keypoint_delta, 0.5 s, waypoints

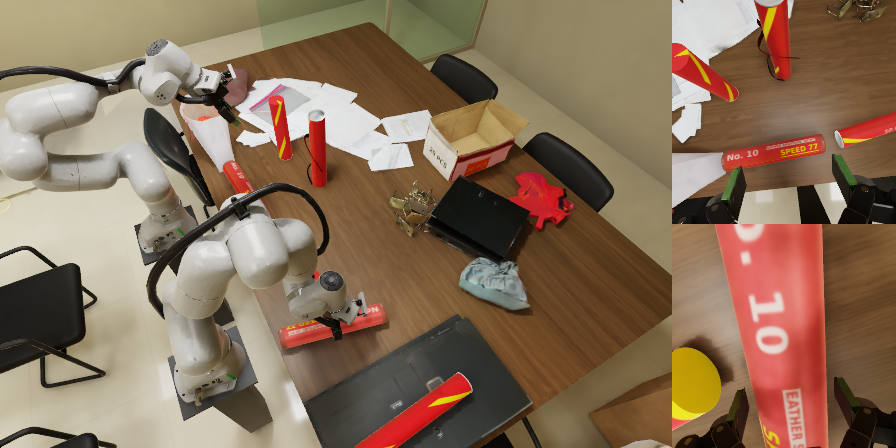R -13 1319 502, 0 100 0, 26 0 -97, 88. L -364 868 1099, 41 88 23, 47 0 -88, 88. Camera 1363, 0 81 59, 100 0 0

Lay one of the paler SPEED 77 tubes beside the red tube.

R502515501511500457489501543
